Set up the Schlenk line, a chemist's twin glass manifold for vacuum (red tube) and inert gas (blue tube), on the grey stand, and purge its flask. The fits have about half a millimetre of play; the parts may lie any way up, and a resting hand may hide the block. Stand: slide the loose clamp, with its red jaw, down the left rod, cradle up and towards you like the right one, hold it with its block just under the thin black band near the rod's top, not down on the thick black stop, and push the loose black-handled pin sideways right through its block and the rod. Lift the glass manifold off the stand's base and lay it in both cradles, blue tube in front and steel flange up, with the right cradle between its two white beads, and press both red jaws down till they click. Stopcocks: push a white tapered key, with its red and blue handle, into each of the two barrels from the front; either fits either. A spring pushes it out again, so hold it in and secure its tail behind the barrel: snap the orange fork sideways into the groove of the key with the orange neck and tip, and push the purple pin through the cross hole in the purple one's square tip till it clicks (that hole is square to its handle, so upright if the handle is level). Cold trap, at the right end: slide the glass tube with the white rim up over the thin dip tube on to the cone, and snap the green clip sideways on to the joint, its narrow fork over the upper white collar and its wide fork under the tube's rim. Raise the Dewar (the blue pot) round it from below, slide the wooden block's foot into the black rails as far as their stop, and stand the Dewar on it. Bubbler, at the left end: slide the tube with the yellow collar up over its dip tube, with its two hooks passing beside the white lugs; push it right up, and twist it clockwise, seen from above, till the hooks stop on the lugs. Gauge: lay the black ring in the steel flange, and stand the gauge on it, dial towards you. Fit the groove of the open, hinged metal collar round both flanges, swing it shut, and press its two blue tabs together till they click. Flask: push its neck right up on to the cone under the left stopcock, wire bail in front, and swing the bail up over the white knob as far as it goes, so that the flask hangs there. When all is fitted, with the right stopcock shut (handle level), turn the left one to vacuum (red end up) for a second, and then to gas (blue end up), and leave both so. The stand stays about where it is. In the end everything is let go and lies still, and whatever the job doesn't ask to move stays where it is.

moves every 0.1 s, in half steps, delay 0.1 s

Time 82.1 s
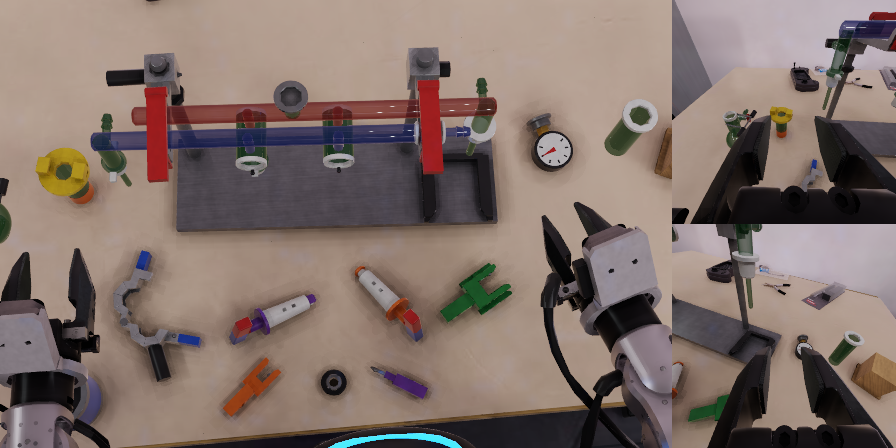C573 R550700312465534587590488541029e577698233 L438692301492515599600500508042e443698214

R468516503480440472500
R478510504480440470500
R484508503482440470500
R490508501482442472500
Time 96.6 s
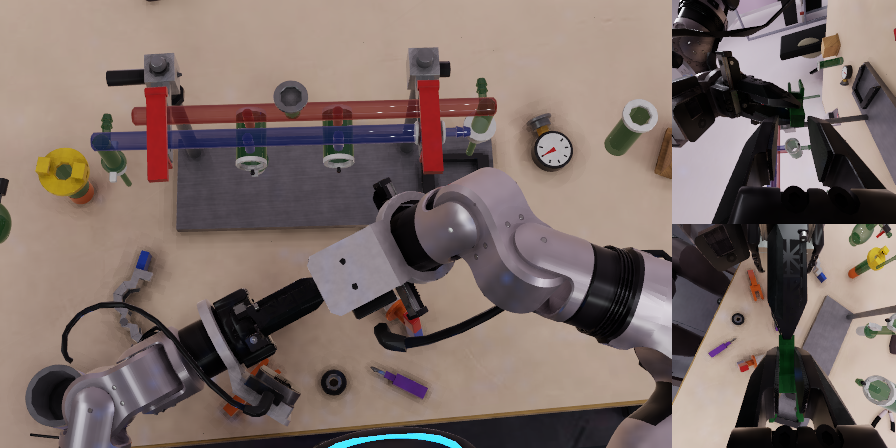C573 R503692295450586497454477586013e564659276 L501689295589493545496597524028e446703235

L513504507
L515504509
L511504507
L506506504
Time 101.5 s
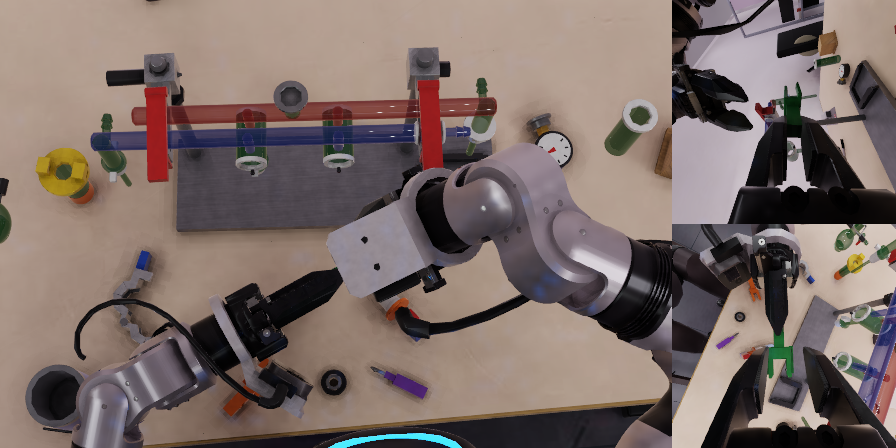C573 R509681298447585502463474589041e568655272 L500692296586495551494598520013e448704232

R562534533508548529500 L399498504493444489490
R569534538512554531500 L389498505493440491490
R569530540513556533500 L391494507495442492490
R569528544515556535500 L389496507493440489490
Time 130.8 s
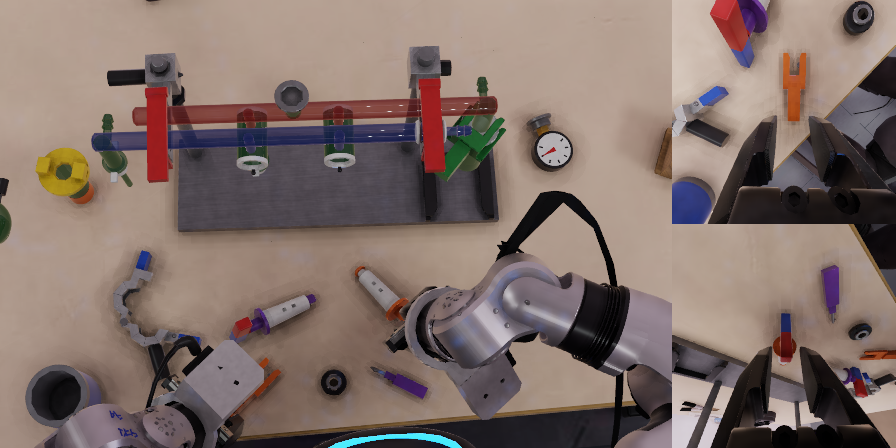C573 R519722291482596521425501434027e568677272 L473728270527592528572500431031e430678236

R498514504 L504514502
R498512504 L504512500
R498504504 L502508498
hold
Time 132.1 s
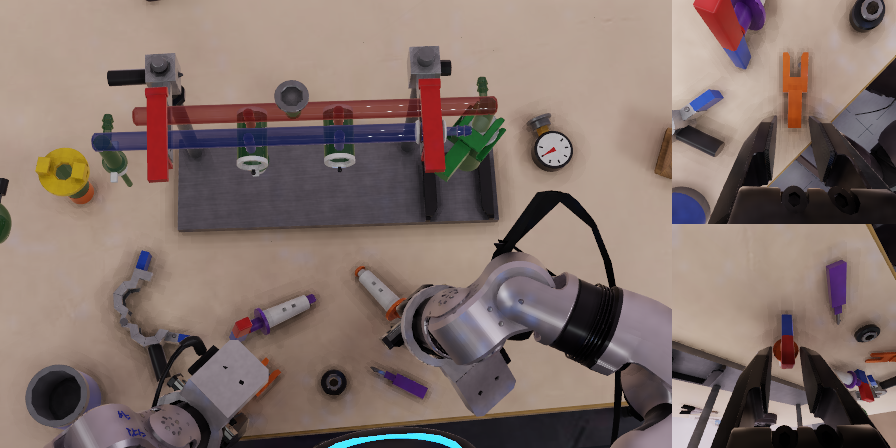C573 R519724292482596521424500434027e567678272 L474730271527592528572501430031e430680236

hold
R500498500500500500473 L500500500498500500470
R500500500500500500473 L500500500498498500470
R500500500500500500488 L500502500498498500485
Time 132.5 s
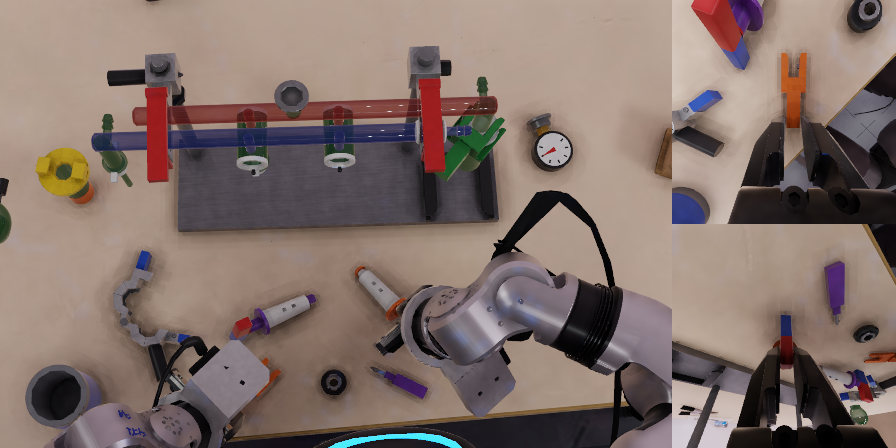C573 R519724292482596521424500434011e567678272 L474730271527592528572501430014e430680236

R500500500500500500490 L500502500500498500490
R500500500500500500490 L500502500500500500490
R500500500500500500490 L498502500500500500490
hold
hold
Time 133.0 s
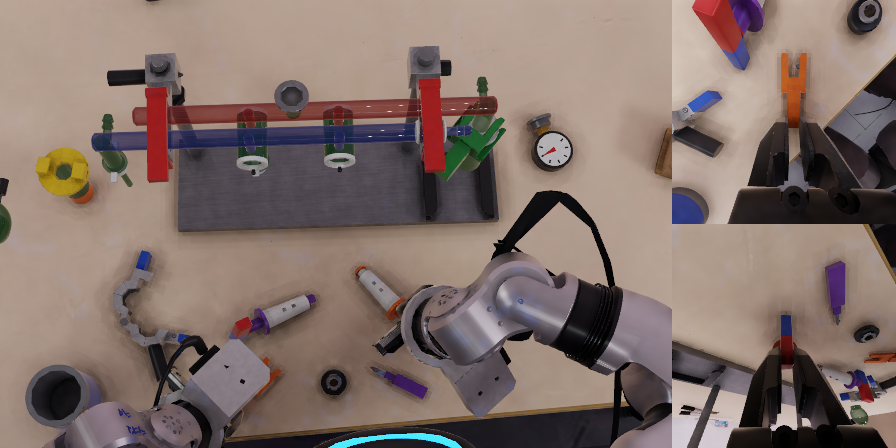C573 R519724292482596521424500434010e567678272 L474730271527592528572500431011e430681236

hold
hold
R500484500 L500486498
R500468500 L500470500
R500448498 L500446500
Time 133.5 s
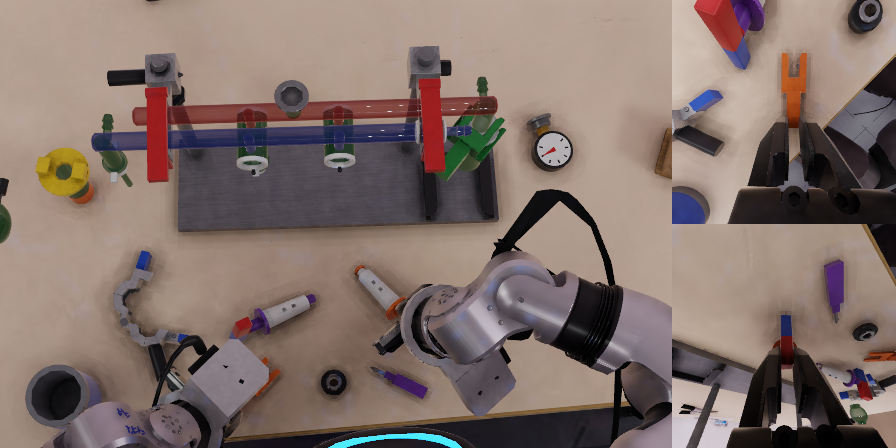C573 R519721292482596522424501435011e567676273 L474728271526592528572500431011e430678237

R498442496 L502432500
R498462494 L504452498
R500486494 L508478499
R502500496 L506494500
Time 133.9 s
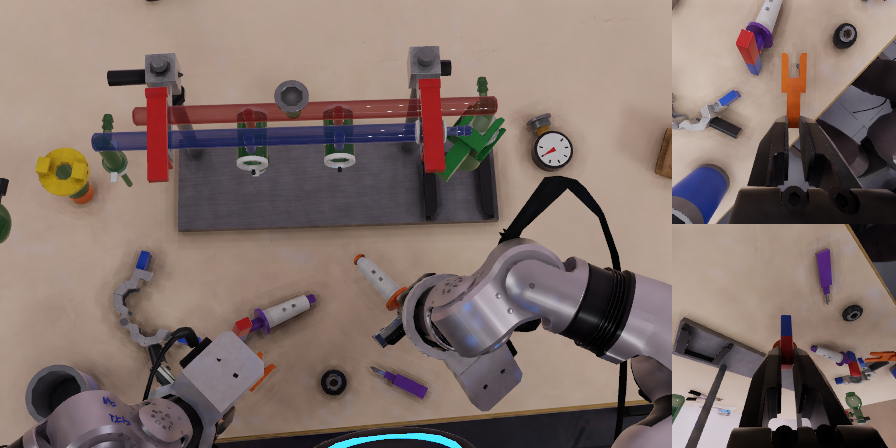C573 R518714292481596522425500434011e567671274 L474721271526593528572501430011e429672238

L504496504
L502496504
L500496502
L500496502
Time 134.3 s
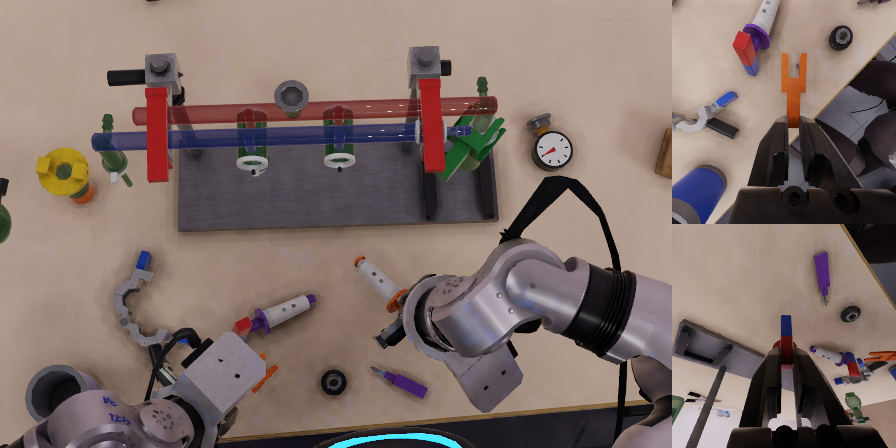C573 R519714292482596521424500434011e567671274 L474720270527592527572500430011e429672238

L500498502
hold
hold
R488492501497506514490 L483478515508508503490
R478482502494512528490 L468456526516514505490
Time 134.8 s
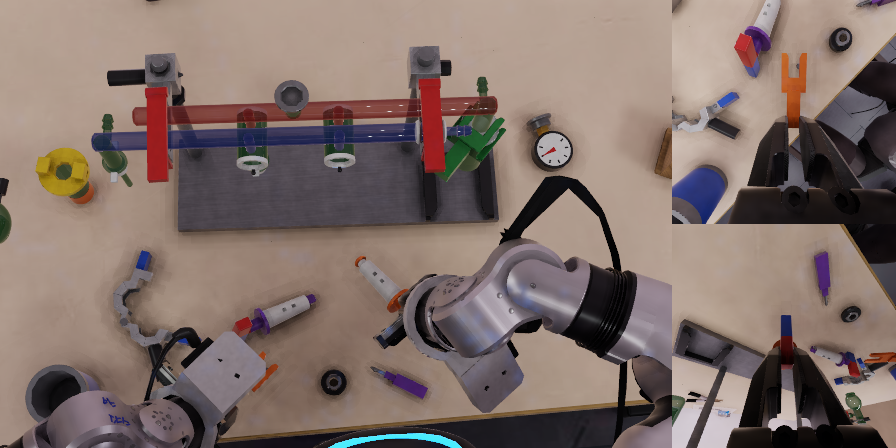C573 R519714292481596521424499435011e568672273 L474719270529592527571498430011e429671237

R463472505491520543490 L448432548525518508490
R457466509490524551490 L445418564534520507490e495464459
R451460512487526559490 L439410587548518504490e496484454
R449454516489528563490 L439402606562518501490
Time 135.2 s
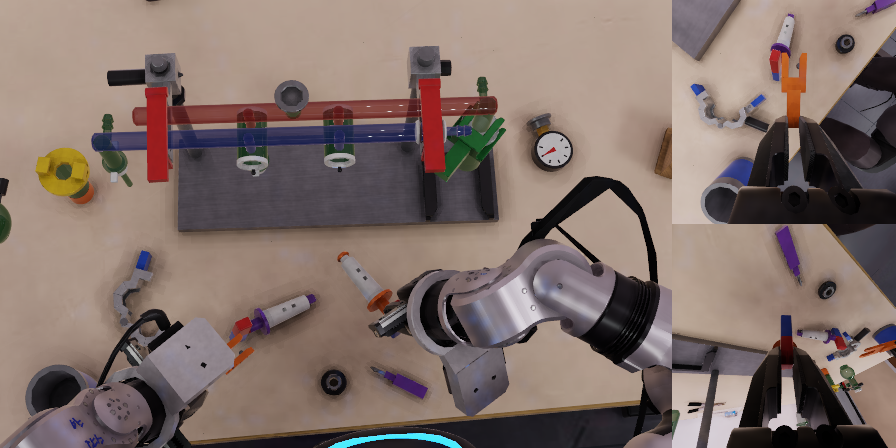C573 R513710291460590516420475445011e570674271 L467711276530589533564507423011e428668232

R447450516489530565490 L447406612576514498490
R447450516489530565490 L450418602582508501490
R449450516491528561490 L462442575578504502490
R451452516491526559490 L468458554574500504490
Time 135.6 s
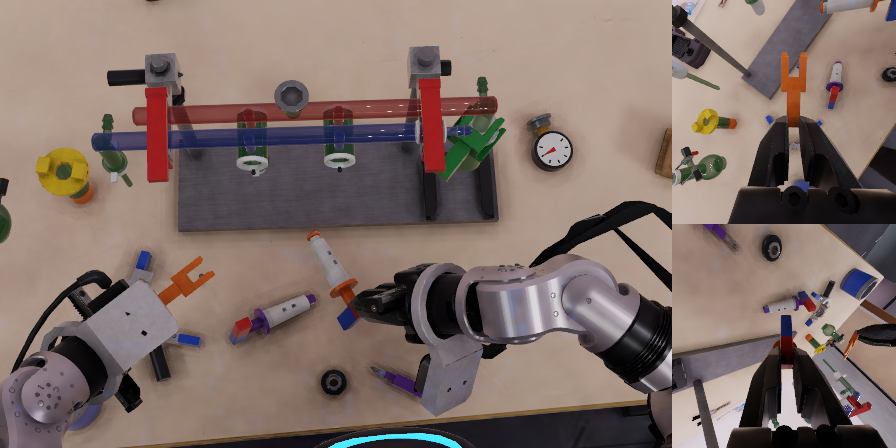C573 R504704292432571518428441463011e573681266 L459699292537568563560534428011e429673224

R453450516491528559490 L473472536574498508490
R453450516489530561490 L476476526577498510490
R453448516489530563490 L481482517575500514490
R455448516489530563490 L483482509575500518490
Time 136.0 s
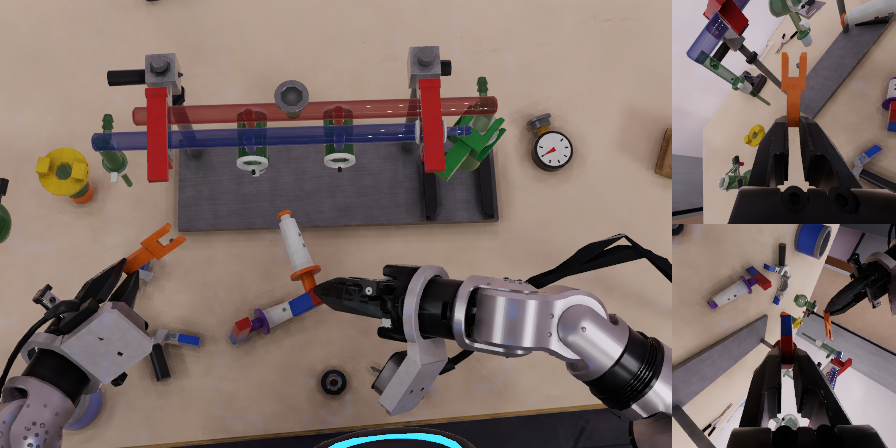C573 R494696294413541527454413483011e570692261 L453694299533529590562565456011e435687215

R459452515489530561490 L486482503571500520490
R461456515489530557490 L488480501565502519490
R469464512492524546490 L492480501553502518490
R475472506495518536490 L492482503543500515490
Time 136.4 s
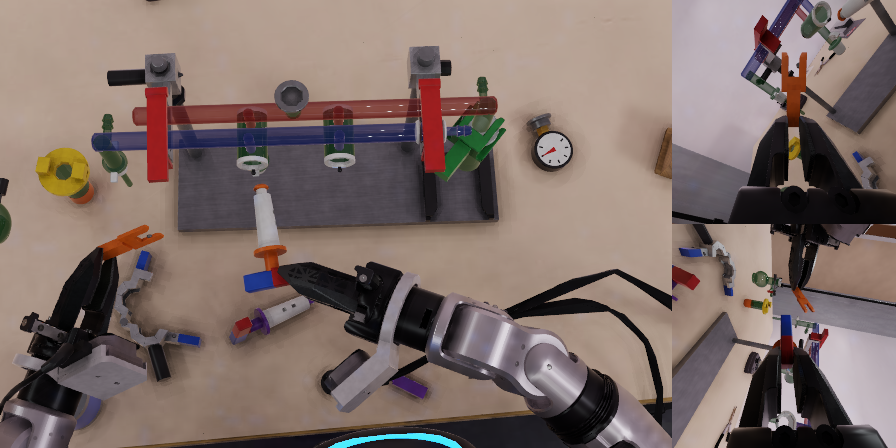C573 R488690296409515539482402496011e564701256 L450691301530498595555582484011e440694212

R482480503498512526490 L494488504529500510490
R484484499498510520490 L496490504522500506490
R488492495499504512490 L500494502512500503490
R493496493
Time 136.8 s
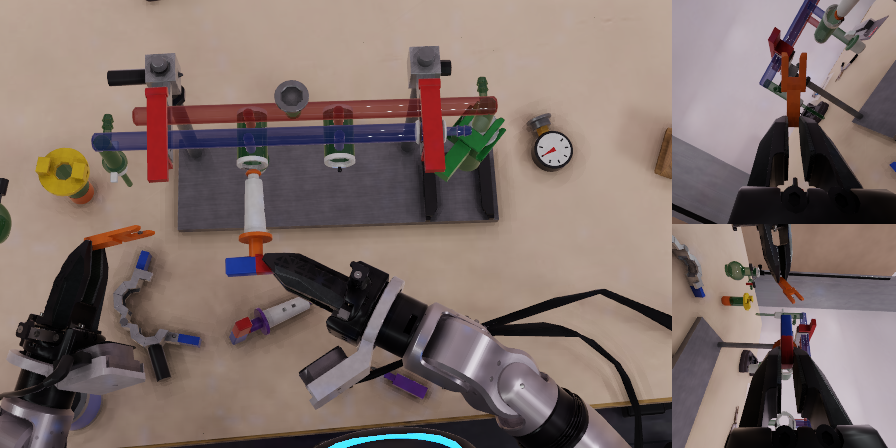C573 R485687298412502547498400500011e559705253 L448688302530482594550587501011e442697215

R494496494
R496498494
R496498494
R496498494
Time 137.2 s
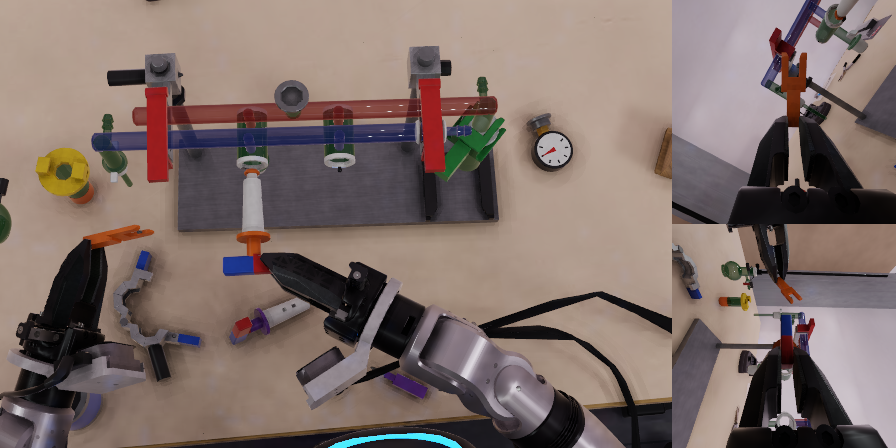C573 R484687298411501546499400500011e559706252 L448688302530481594550587501011e442698216

R496498496
hold
hold
hold
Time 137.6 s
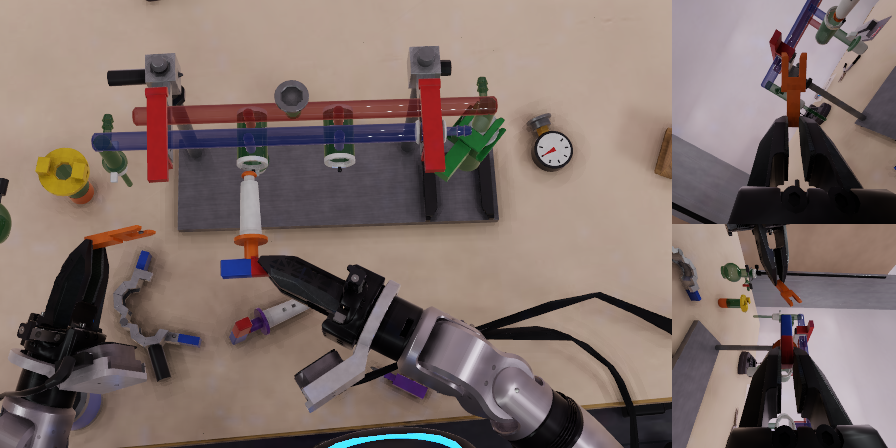C573 R484686297411501546499400499011e558706252 L448688302530481593550587502011e442698216

hold
R502498504502502500490
R503496508502504502490
R504496506
R504498506
R504500504
R502500504
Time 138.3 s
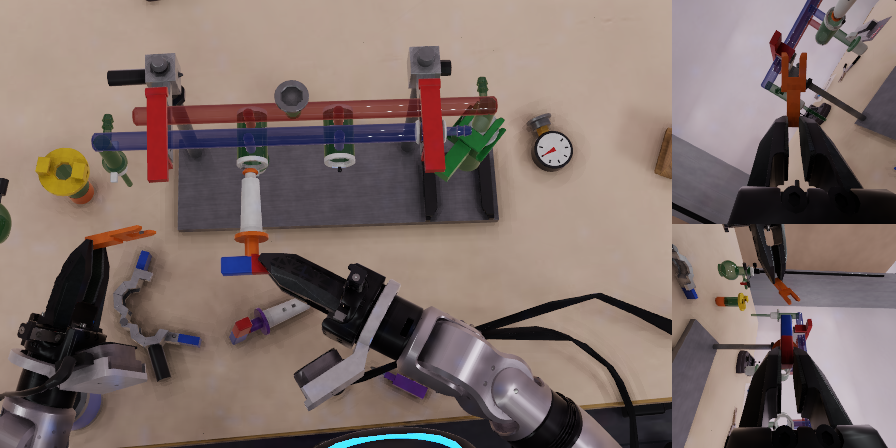C573 R484686298412499547500400499011e558706252 L448688302530481593550587501011e442698216

R502500504
R502500504
R502500504
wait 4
R499498510
R500498522
R500500530
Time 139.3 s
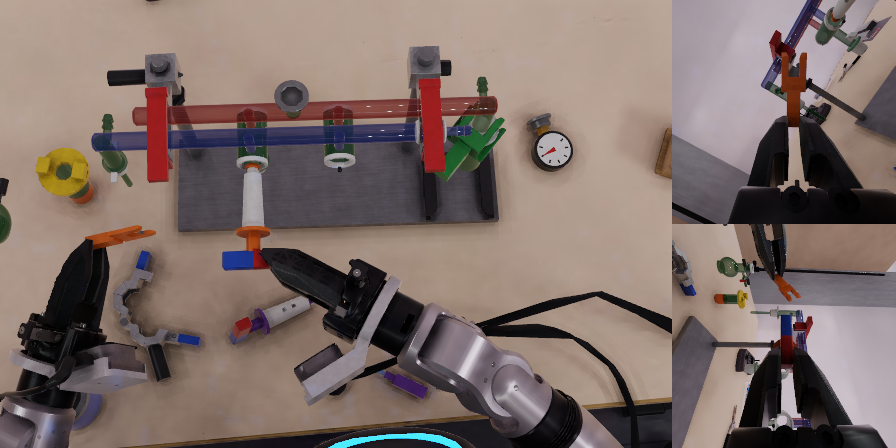C573 R484686300412499548500400498011e558706253 L448688302530481593550587501011e442698216

R500502530
R500502530
R500500530
R499500532
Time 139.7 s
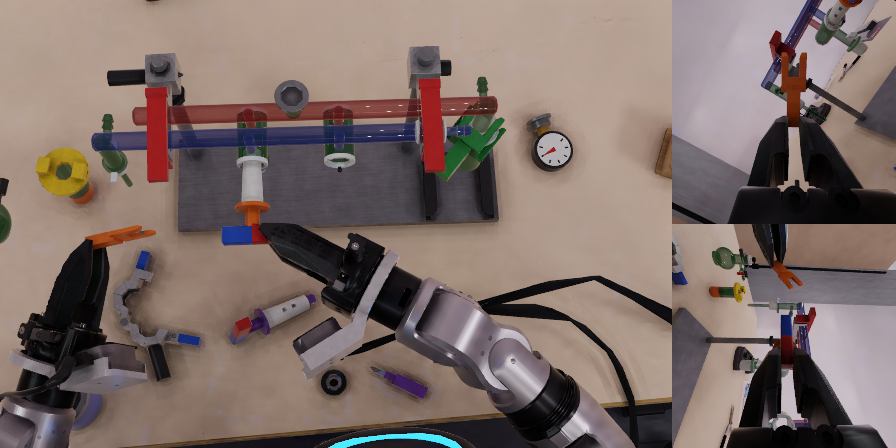C573 R484686306412499548500400498011e557704257 L448688302530481593550587501011e442698216

R501500532
R500500520
R501498518
R501498518
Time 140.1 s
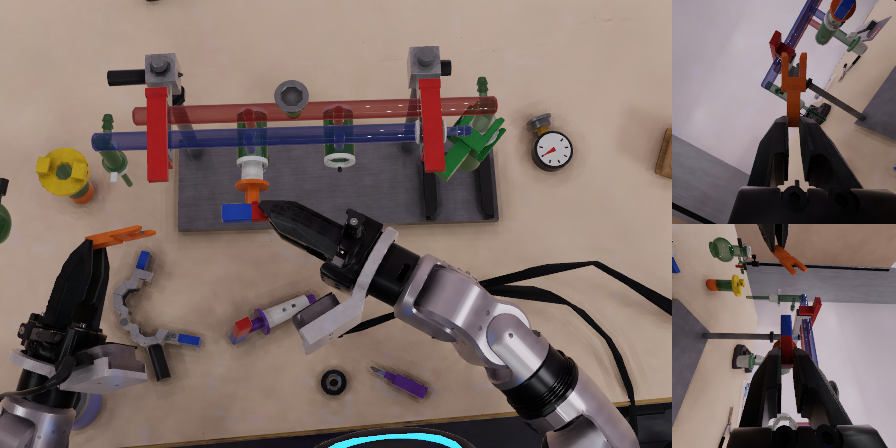C573 R484686310412500548499400498011e557702260 L448688302530481593550587501011e442698216

R500496520
R501498512
R501498512
R501498514
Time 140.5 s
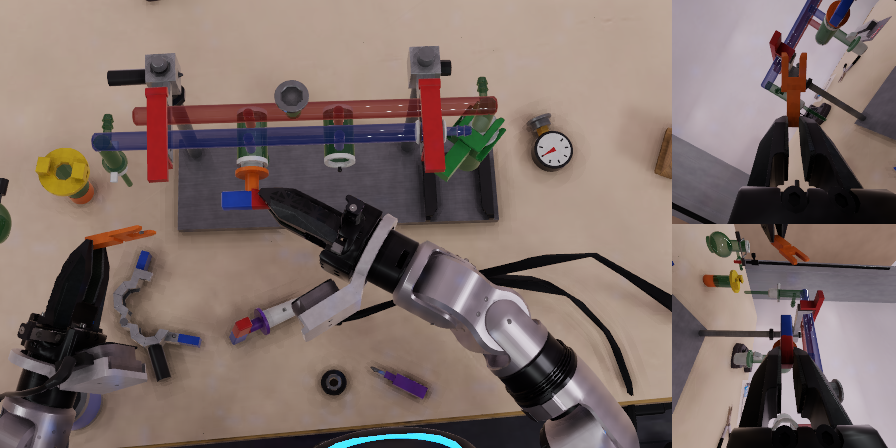C573 R484686312412500548500400498011e556701262 L448688302530481593550587501011e442698216

R501498518
R501496518
R499498512
R499498508
